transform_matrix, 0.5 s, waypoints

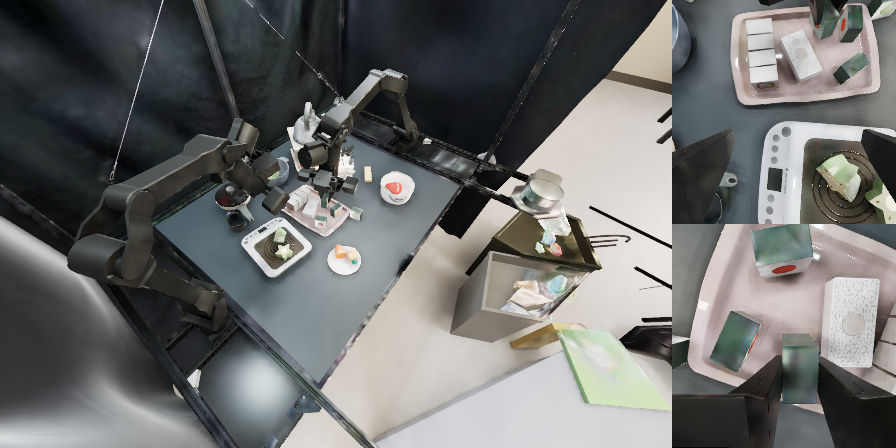R 37 -6 53, -4 22 -98, 93 37 4, 18. L 94 157 148, -3 -45 -89, -100 6 0, 86. Camera -358 434 676, 38 -48 -79, -78 -63 1
right matrix: -0.369 0.929 -0.041 0.037 0.904 0.368 0.217 -0.006 0.216 0.043 -0.975 0.053; gripper: 0.018
left matrix: -0.056 -0.998 -0.029 0.094 -0.892 0.063 -0.448 0.157 0.449 0.001 -0.893 0.148; gripper: 0.086

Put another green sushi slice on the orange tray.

right matrix: -0.370 0.928 -0.040 0.037 0.904 0.370 0.216 -0.006 0.216 0.044 -0.975 0.037; gripper: 0.013
left matrix: -0.057 -0.998 -0.030 0.094 -0.891 0.064 -0.449 0.157 0.450 0.001 -0.893 0.148
